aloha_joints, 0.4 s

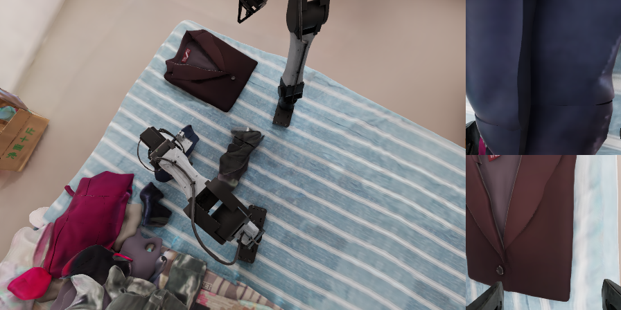R joints -57 105 93 -79 -31 -39, 258 -502 367, 41 31 -86, -22 -88 -42, 69. L joints -27 111 76 -44 -8 76, 366 110 254, 25 4 -97, -95 22 -23, 98. Camera 99 181 1073, 6 -20 -98, -96 -29 0
[-0.480, 1.932, 1.333, -0.765, -0.147, 1.332, 0.99, -0.989, 1.835, 1.617, -1.383, -0.545, -0.673, 0.70]

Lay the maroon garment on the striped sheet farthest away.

[-0.492, 1.861, 1.414, -0.927, -0.152, 1.318, 1.00, -0.989, 1.835, 1.617, -1.383, -0.545, -0.673, 0.71]
